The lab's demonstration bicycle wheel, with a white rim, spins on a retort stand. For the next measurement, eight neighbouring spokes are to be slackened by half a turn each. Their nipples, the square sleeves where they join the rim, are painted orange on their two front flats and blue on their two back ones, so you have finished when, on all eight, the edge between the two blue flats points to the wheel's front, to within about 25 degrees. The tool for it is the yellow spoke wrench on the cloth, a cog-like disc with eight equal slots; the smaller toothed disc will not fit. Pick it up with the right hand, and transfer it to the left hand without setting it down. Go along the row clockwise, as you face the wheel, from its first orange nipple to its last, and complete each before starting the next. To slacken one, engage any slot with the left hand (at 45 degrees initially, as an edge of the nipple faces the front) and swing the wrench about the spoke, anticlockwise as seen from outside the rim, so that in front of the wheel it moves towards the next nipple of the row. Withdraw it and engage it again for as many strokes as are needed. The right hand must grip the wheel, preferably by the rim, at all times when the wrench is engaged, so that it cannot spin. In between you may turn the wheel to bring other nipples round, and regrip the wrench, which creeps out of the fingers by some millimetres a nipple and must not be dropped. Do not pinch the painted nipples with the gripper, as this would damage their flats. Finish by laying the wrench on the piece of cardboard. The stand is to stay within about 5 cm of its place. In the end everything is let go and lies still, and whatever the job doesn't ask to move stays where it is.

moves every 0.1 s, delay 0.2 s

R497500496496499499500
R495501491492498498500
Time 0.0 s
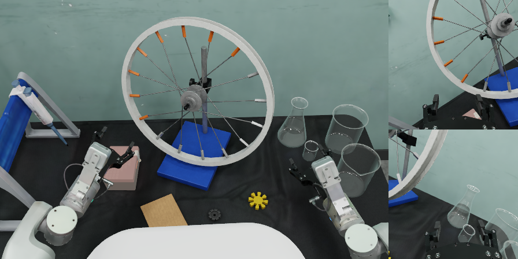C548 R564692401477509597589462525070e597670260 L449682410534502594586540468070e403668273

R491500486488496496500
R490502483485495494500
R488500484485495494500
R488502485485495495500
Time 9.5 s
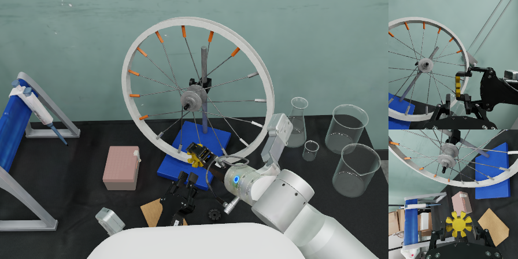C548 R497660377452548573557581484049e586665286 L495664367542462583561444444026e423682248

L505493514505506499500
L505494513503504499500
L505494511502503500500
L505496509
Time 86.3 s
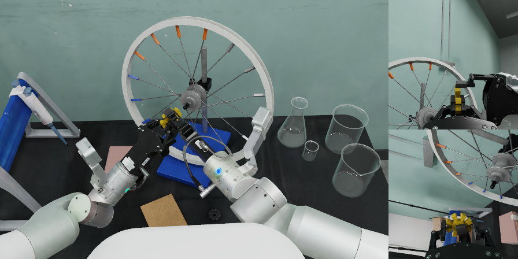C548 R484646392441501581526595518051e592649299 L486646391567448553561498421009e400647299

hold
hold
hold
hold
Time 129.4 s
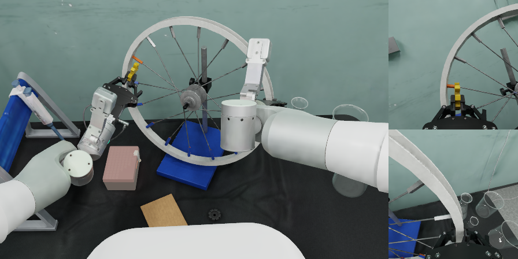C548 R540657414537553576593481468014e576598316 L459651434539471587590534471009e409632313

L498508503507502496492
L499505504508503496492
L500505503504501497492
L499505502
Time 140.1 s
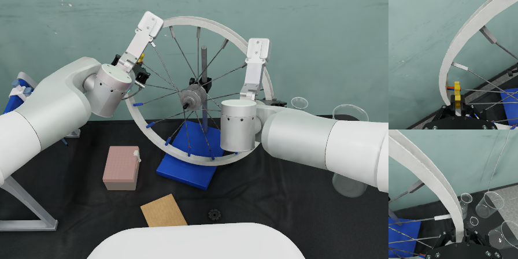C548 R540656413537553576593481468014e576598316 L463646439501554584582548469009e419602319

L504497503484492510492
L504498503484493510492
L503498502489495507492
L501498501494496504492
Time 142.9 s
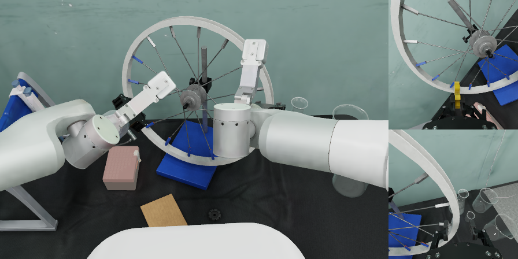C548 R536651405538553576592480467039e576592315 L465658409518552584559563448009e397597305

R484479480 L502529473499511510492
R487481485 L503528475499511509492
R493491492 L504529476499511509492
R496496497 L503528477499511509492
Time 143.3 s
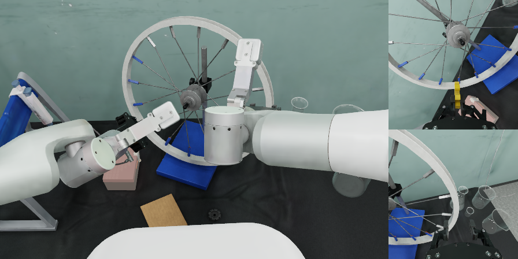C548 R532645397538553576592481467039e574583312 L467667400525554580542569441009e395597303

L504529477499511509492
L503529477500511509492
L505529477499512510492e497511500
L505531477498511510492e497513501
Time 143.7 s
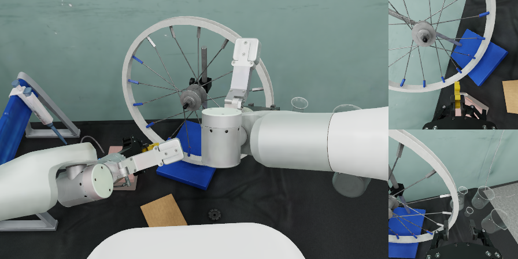C548 R532644396538553576593481467039e573581311 L469677392530558576523573436009e394598303

L503530480499510509492
L503531479499511509492
L505531478499511509492
L505529480499510509492e501513504
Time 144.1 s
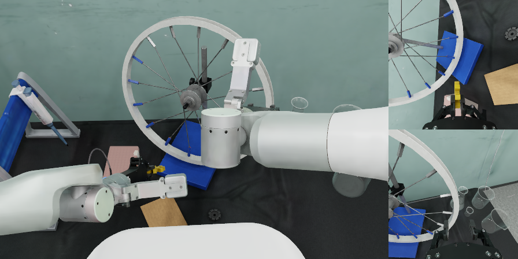C548 R531644396538553576593481468039e573581311 L471689384534563570502574433009e394602303

L504520487499507506492e497515501
L501516490499504504492
L501514492500504505492
L501516491500505506492
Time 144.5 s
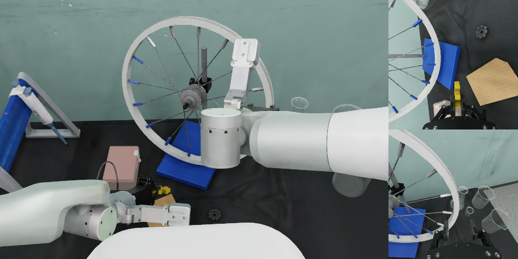C548 R531644396538553576593481468039e573581311 L474697378536566565488573433009e395605305

L500514492500504505492e499511500
L499511494499503503492e496513498
L499509496499501502492
L500507497500502502492
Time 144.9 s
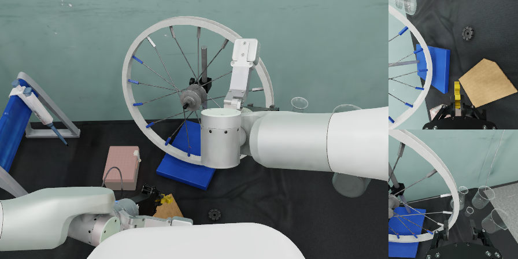C548 R531644396538553576593481468039e573581311 L475702374537569562479571433009e396607306

L501507497500502502492
L500508496500502503492
L501508496500502503492e498509499
L499506497e497509498
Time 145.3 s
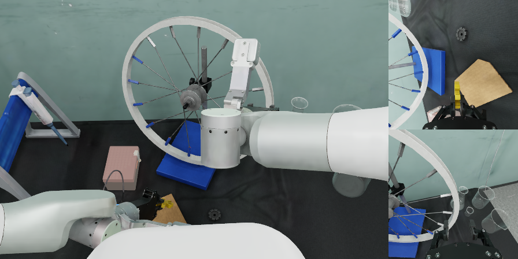C548 R531644396538553576593481468039e573581311 L475704373537570561475571434009e395609306

L498502500
L498500501
L498500501
L498500501
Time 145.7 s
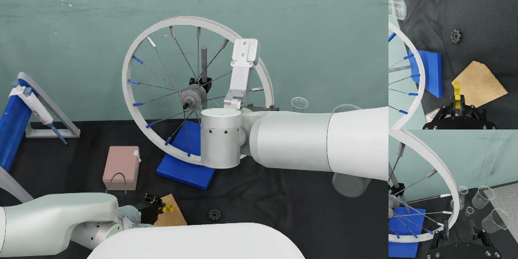C548 R531644396538553576593481468039e573581311 L476705372537571561473570434009e395610305

L498500501
hold
hold
hold
hold
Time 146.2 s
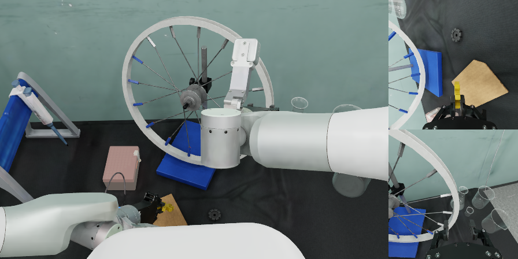C548 R531644396538553576593481468039e573581311 L475705373536571561473570434009e395611306

L500505500
L500509501
L500513501
L500513501
L501510499
L501508499
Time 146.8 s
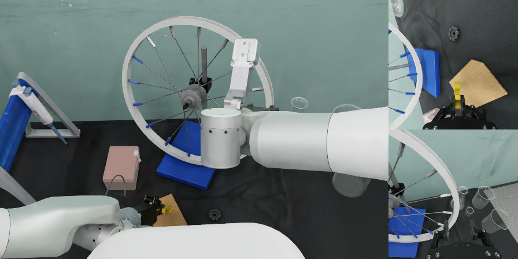C548 R531644396538553576593481468039e573581311 L475709373535571562474571434009e396613306

L502508499e499510499
L501509499e499511499
L500508499
L500506500
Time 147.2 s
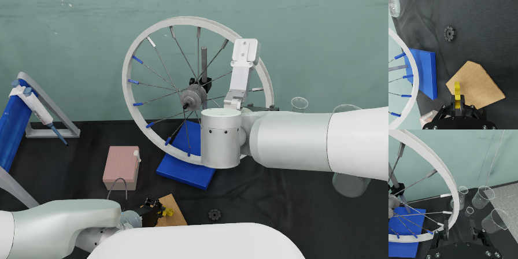C548 R531644396538553576593481468039e573581311 L475712373536571561473570434009e396615307

L502505500
L502503500
L502501500
hold
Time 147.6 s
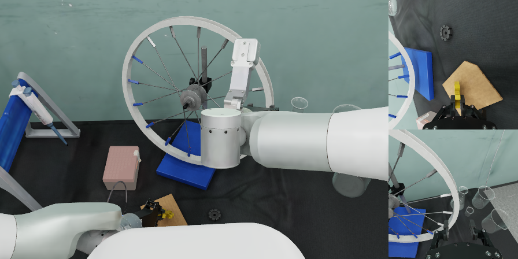C548 R531644396538553576593481468039e573581311 L475714373535571561473570434009e397617307

hold
hold
L501500500500500500514
L500500500500500500511
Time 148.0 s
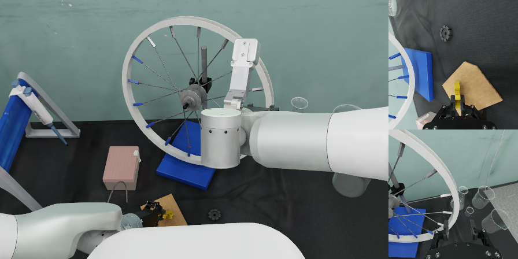C548 R531644396538553576593481468039e573581311 L475714373536571561473570434009e397617307

L500500500500500500510
hold
hold
hold
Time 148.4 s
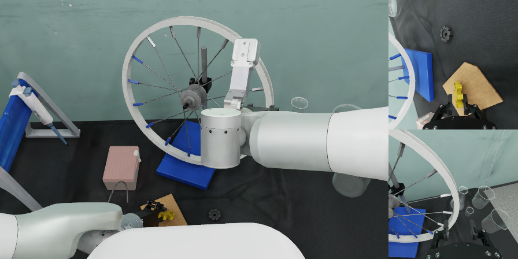C548 R531644396538553576593481468039e573581311 L475714373536571561473570434019e397617307

hold
L498500497
L497500495
L496500491
L494499489
L492496486
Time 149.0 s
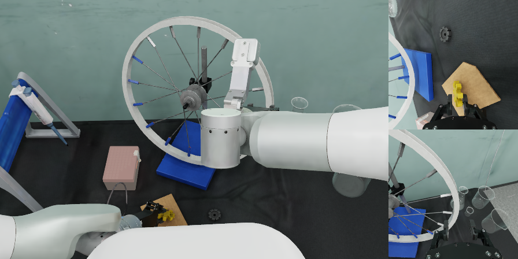C548 R531644396538553576593481468039e573581311 L475714371536571561473570434019e395616306

L491493485
L490484482500499501521
L489477481500499501521
L491468482501500500515e478489474
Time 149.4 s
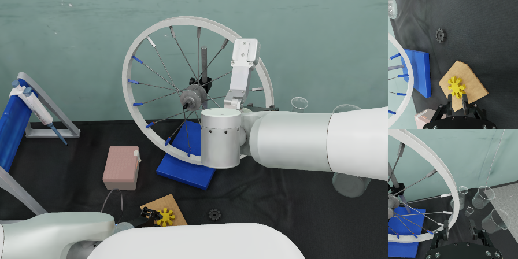C548 R531644396538553576593481468039e573581311 L472711365536571561473570434025e391615301

L491464484e477490470
L493468489
L496474494
L497486498
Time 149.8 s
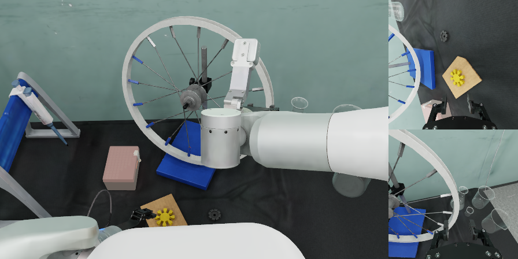C548 R531644396538553576593481468039e573581311 L469698358536571561473570434039e384611292

L498495500
hold
hold
hold
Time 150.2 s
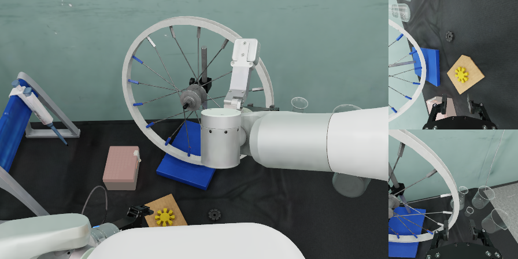C548 R531644396538553576593481468039e573581311 L469696357536570562473571435039e383609289

hold
hold
hold
hold
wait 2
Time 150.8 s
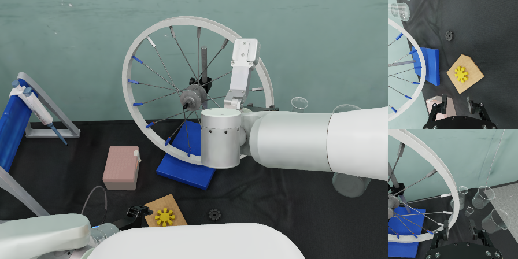C548 R531644396538553576593481468039e573581311 L469696357536570562473571435039e383609289

hold
hold
hold
hold
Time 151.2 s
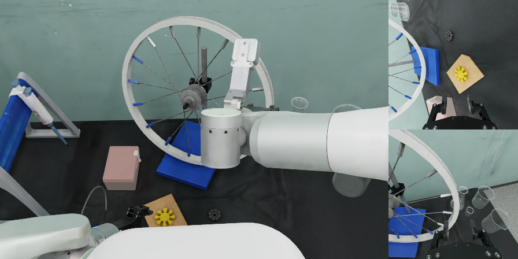C548 R531644396538553576593481468039e573581311 L469696357536570562473571435039e383609289

done
